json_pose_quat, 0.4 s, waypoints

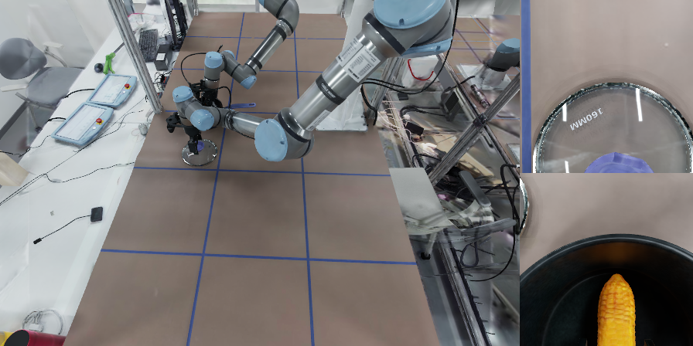R 696 52 36, 22 16 -96, 58 -82 -1, 53. L 705 292 50, 0 0 -100, -2 -100 0, 87. Camera 371 1123 1015, 3 -58 -81, -100 -4 -1
{"right": {"position": [0.696, 0.052, 0.036], "rotation": [0.044, -0.944, -0.299, -0.132], "gripper": 0.053}, "left": {"position": [0.705, 0.292, 0.050], "rotation": [0.000, -1.000, 0.008, -0.001], "gripper": 0.087}}

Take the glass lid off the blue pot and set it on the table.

{"right": {"position": [0.695, 0.054, 0.092], "rotation": [0.044, -0.944, -0.300, -0.131], "gripper": 0.052}, "left": {"position": [0.705, 0.292, 0.093], "rotation": [0.000, -1.000, 0.009, 0.002], "gripper": 0.088}}
